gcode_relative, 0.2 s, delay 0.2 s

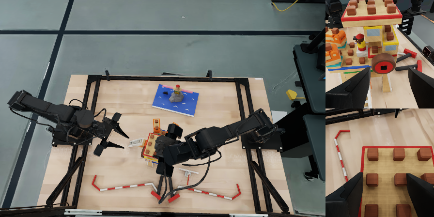R -132 39 276, 17 67 -72, 97 -24 0, 45. L -93 184 236, -31 -86 -41, -94 34 0, 42. Camera -307 13 1034, 42 1 -91, 2 -100 0

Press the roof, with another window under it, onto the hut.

T1 G91 G1 X-0.6 Y-0.1 Z-5.0 A0.0 B0.0 C0.0 S0.4
T2 G91 G1 X0.0 Y0.0 Z0.0 A0.0 B0.0 C0.0 S42.7
